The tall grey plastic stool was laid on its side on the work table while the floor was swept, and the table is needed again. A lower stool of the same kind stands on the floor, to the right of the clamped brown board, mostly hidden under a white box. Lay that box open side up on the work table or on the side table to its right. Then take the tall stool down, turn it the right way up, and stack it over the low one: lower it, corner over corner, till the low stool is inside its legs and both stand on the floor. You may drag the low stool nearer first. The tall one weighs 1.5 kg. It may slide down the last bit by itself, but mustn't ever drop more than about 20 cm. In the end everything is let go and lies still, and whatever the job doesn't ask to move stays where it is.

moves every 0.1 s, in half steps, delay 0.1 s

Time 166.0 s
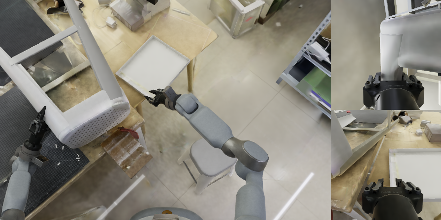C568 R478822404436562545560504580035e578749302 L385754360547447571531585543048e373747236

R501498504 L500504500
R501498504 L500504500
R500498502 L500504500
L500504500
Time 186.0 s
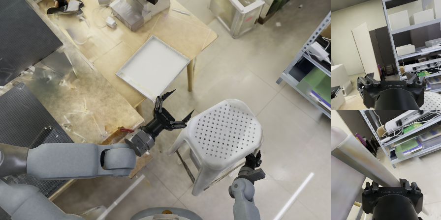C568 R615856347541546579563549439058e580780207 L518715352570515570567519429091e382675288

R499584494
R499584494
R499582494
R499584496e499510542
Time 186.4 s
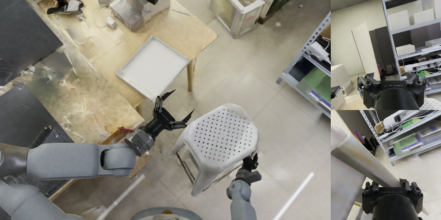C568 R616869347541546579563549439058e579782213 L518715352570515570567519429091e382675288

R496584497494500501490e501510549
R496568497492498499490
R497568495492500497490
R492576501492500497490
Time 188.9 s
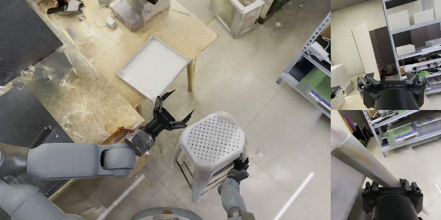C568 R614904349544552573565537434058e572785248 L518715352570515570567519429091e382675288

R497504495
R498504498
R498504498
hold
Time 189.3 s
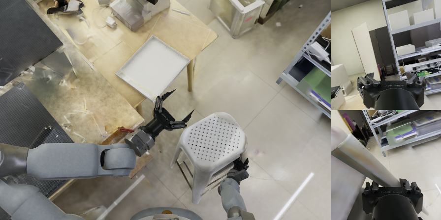C568 R614905348544553573565537434058e572785248 L518715352570515570567519429091e382675288

R501502496492490489520
R504506490485480479520
R506506485482478475518
R500500500500500500506
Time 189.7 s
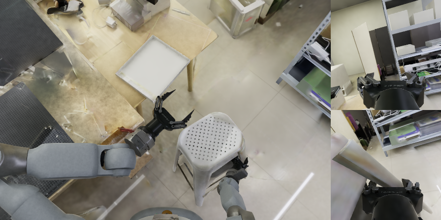C568 R613903351543552574573528438076e572785249 L518715352570515570567519429091e382675288

R500500500500500500500
R502502498494496489500
R505508491493496493500
R507514479
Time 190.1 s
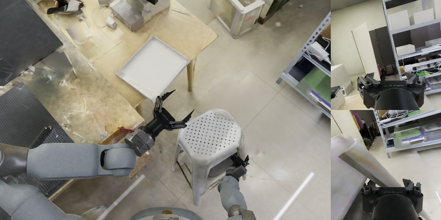C568 R612901354542550575573530439077e573785249 L518715352570515570567519429091e382675288

R507514479
R507514481
R507514479
R505512483
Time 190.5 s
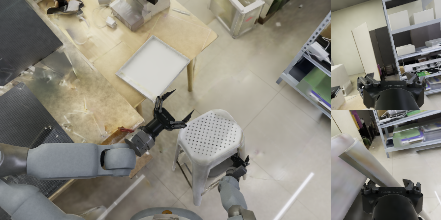C568 R613902352543551574573528438077e573785249 L518715352570515570567519429091e382675288

R501508492
R499506496
hold
hold
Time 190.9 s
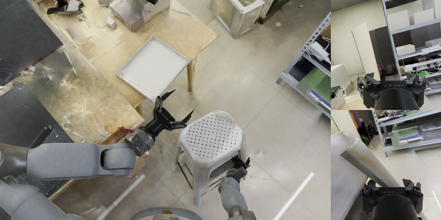C568 R614903351543552574573528438077e573785249 L518715352570515570567519429091e382675288

hold
R498500484
R502500464
R508502449
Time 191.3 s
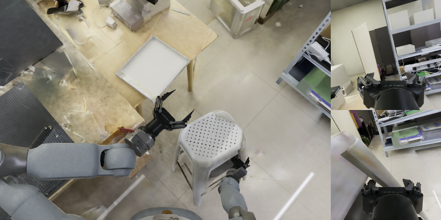C568 R612903349542552574573528438077e573785245 L518715352570515570567519429091e382675288

R513504445
R510500451
R509496453
R512498451
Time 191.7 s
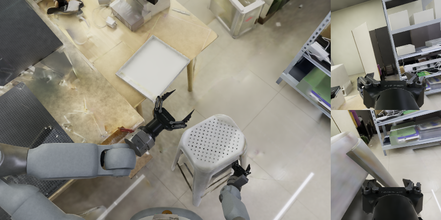C568 R613904337542553574574528438077e575786234 L518715352570515570567519429091e382675288

R514498452
R512498451
R511498453
R514496452
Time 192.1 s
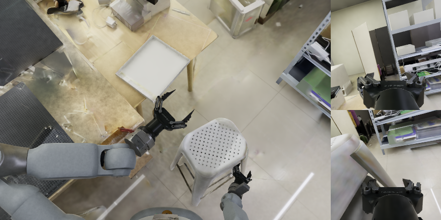C568 R613905328542553574574528438077e577785226 L518715352570515570567519429091e382675288

R518496452
R520494452
R521492455
R525490453
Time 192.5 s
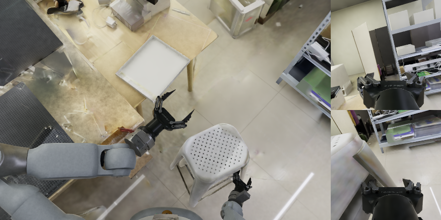C568 R613906318541554574574528439077e577784219 L518715352570515570567519429091e382675288

R530490450
R539484447
R542480450
R541480458
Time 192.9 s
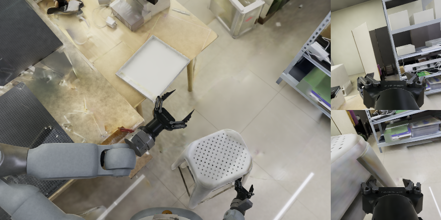C568 R617905308541554574574528438077e579782213 L518715352570515570567519429091e382675288

R530486476
R527484484
R527482484
R529484480
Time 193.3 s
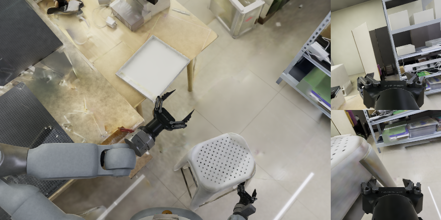C568 R619904304541554574574528439077e580781208 L518715352570515570567519429091e382675288

R529486482
R526484488
R526484490e496498487
R528486490e494498489
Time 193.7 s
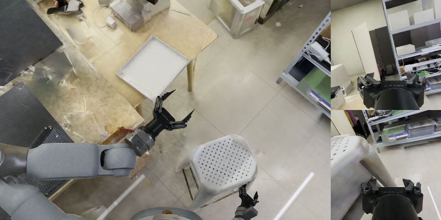C568 R620903302541553574574528439077e581780206 L518715352570515570567519429091e382675288

R526488488
R522488487
R519488493
R519488497
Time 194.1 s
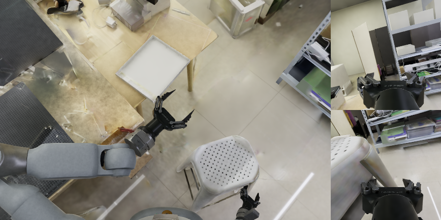C568 R621903300541553574574528438077e580780205 L518715352570515570567519429091e382675288

R520488501
R520490501
R520490499
R520490499
R516492500
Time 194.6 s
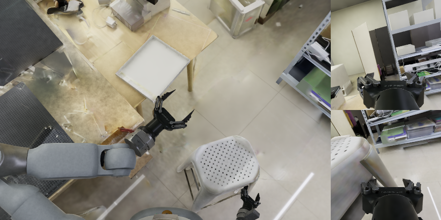C568 R622902300542553574574528438077e580780204 L518715352570515570567519429091e382675288

R510494500
R504496499
hold
hold
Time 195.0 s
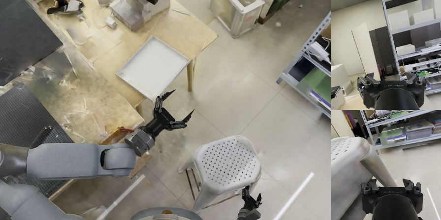C568 R623901300543552574573528438077e580780205 L518715352570515570567519429091e382675288

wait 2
R503512496
R504526490
R502536486
R497542483
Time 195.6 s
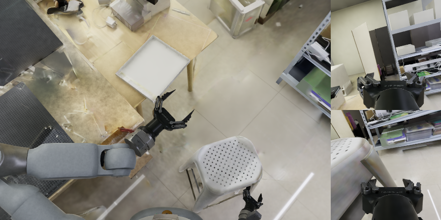C568 R626904299543550575574528439077e580781208 L518715352570515570567519429091e382675288

R493542479
R494542471
R499534451
R506528432495500503500
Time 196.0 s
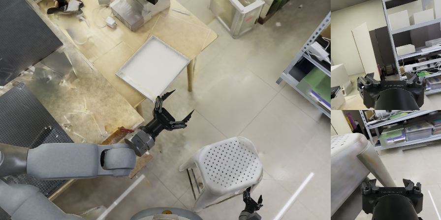C568 R626907298543549576574529440078e578783213 L518715352570515570567519429091e382675288

R512524421493502503500
R515524419491502503500
R510522433491502503500
R503518454494502501500e489500492
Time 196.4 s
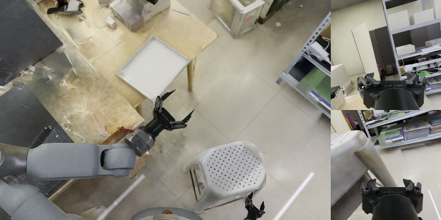C568 R629908288542550576574529440078e578782211 L518715352570515570567519429091e382675288

R500518460493502503500e487502494
R501518458495502503500
R501518456495502503500
R502518460493504503500
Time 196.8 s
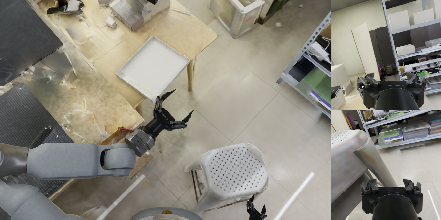C568 R630909284542549576574529440078e577782210 L518715352570515570567519429091e382675288

R499518465493502503500
R497516465495502503500
R500516464495502503500
R500516464493502503500
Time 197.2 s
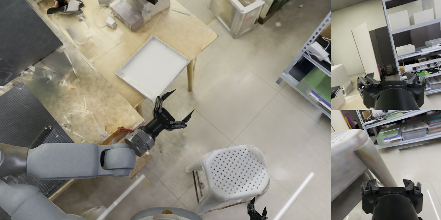C568 R631909282542549576574529440078e577782210 L518715352570515570567519429091e382675288

R499516467493502503500
R498516471493502503500
R498516475
R496516475
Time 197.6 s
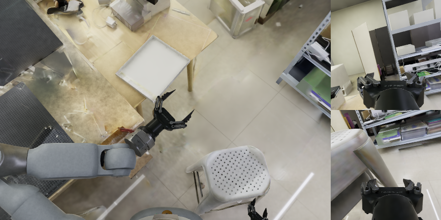C568 R631909281542550576574529439078e578782209 L518715352570515570567519429091e382675288

R496516475
R497516477
R497516477
R495512483
R490504502
R491502507
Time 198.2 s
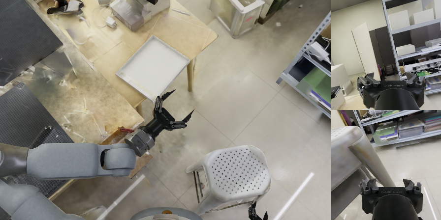C568 R632910277543552574573528438078e578782208 L518715352570515570567519429091e382675288

R491502505
R493502503
R497500504
hold
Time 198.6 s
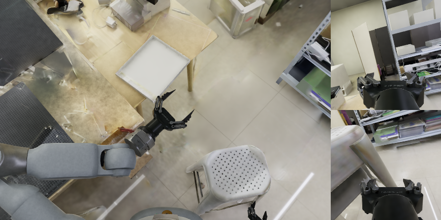C568 R631911277543552574573528438078e577782208 L518715352570515570567519429091e382675288

hold
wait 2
R506498475
R510494449
R512498449
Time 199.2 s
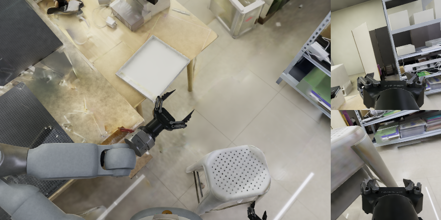C568 R631910273542552574573529438078e578781206 L518715352570515570567519429091e382675288

R513492453
R512484463
R513484455
R506490473
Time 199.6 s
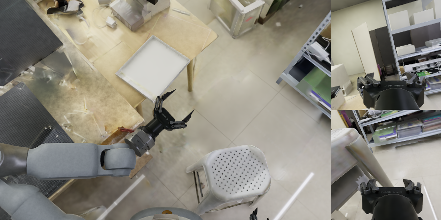C568 R633908266542552574573528438078e578779201 L518715352570515570567519429091e382675288

R505490481e492496487
R507488481e492496485
R508490475
R505492481
